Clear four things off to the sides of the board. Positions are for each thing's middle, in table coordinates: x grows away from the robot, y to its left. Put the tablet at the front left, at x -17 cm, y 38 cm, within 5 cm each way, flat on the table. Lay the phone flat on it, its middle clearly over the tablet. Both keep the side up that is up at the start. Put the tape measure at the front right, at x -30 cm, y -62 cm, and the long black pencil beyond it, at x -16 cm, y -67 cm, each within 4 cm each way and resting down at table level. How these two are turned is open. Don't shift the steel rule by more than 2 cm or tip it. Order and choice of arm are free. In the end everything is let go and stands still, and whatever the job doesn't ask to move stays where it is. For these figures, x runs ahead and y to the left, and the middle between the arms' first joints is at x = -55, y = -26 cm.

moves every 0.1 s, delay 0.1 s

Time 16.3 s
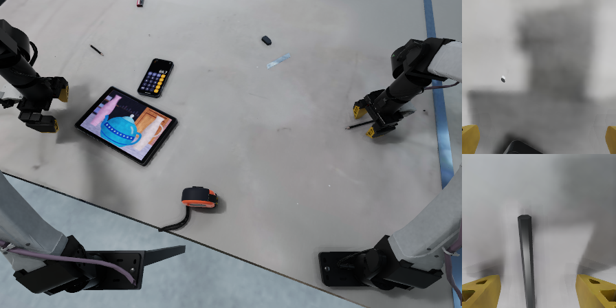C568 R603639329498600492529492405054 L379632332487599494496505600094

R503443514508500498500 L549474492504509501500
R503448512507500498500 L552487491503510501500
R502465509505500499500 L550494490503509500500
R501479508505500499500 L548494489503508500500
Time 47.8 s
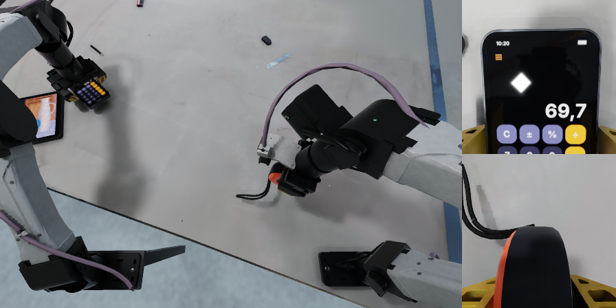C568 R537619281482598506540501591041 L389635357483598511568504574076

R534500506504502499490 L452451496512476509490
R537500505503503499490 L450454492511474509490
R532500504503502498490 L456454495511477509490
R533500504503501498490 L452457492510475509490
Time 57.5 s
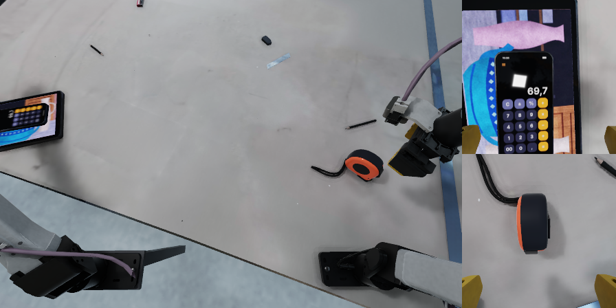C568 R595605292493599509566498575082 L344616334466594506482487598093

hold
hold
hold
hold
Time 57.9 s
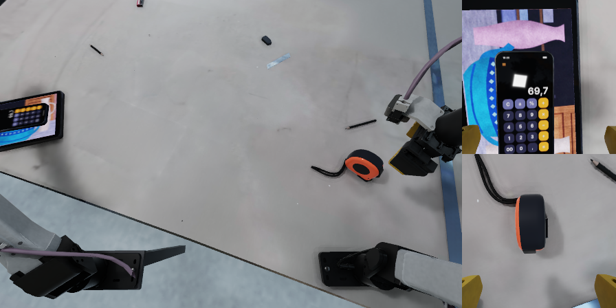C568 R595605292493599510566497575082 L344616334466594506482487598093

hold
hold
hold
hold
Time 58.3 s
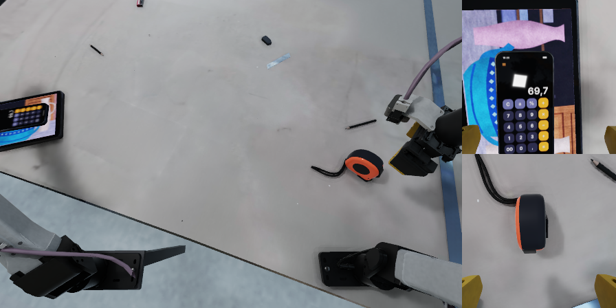C568 R595605292493599509566497575082 L344616334466594506482487598093

hold
hold
hold
hold
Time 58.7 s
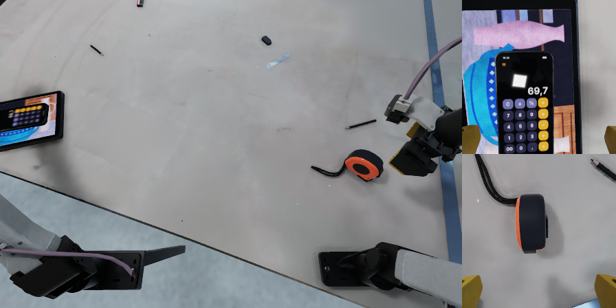C568 R595605292493599509566497575082 L344616334466594506482487598093

hold
hold
hold
hold
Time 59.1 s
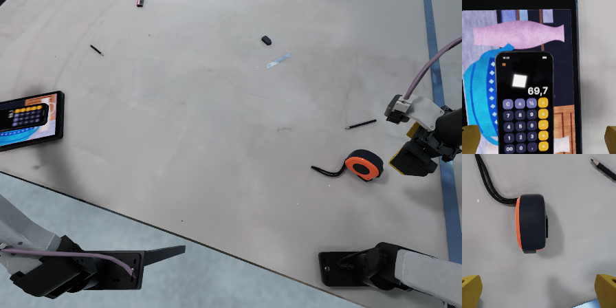C568 R595605292493599509566497575082 L344616334466594506482487598093

done
